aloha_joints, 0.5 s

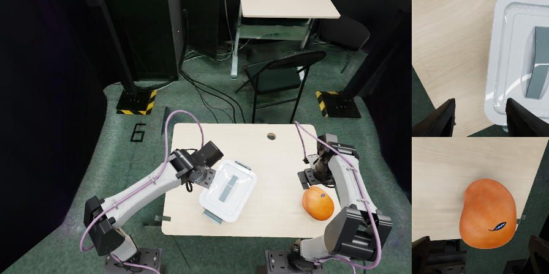R joints -13 88 75 -76 11 -19, 255 -401 174, -2 -20 -98, 11 -97 19, 90. L joints -50 95 92 -68 -10 -23, 258 45 233, 34 -15 -93, -43 -90 -1, 45. Camera -80 29 969, 57 1 -82, 2 -100 0
[-0.878, 1.652, 1.607, -1.184, -0.167, -0.402, 0.51, -0.224, 1.538, 1.310, -1.322, 0.198, -0.336, 1.00]

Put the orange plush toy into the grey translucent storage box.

[-0.970, 1.830, 1.780, -1.188, -0.173, -0.429, 0.50, -0.224, 1.605, 1.277, -1.297, 0.263, -0.359, 1.00]
